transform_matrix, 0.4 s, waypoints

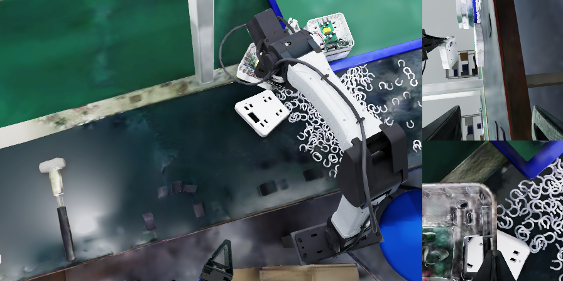R 392 -272 133, 23 -22 -95, -66 -75 2, 2. L 48 -42 22, 80 -58 -17, -13 11 -99, 56. Camera 56 -10 1047, 24 -7 -97, -27 -96 0
right matrix: 0.713 -0.664 0.225 0.392 -0.626 -0.748 -0.222 -0.272 0.316 0.017 -0.949 0.133; gripper: 0.002
left matrix: -0.585 -0.127 0.801 0.048 -0.811 0.108 -0.575 -0.042 -0.013 -0.986 -0.166 0.022; gripper: 0.056

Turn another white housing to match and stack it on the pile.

right matrix: 0.136 -0.990 0.036 0.427 -0.854 -0.136 -0.502 -0.405 0.502 0.037 -0.864 0.146; gripper: 0.000
left matrix: -0.586 -0.128 0.800 0.048 -0.810 0.107 -0.577 -0.042 -0.012 -0.986 -0.167 0.022
